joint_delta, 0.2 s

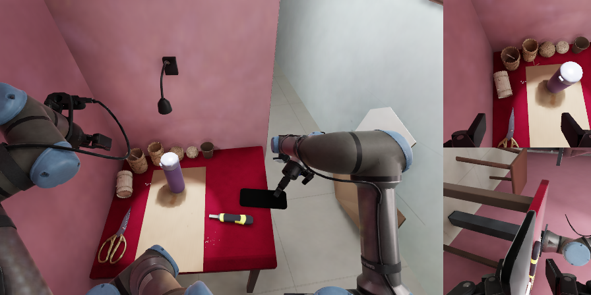R joints -88 -140 -83 -114 130 93, 456 -243 15, -75 59 -28, -34 2 94, 49. L joints -45 -53 -110 -85 72 41, 372 363 434, 49 2 -87, 1 -100 -2, 88. Camera -88 -32 937, 67 3 -74, 1 -100 -3

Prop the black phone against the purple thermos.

R499507510483499499459
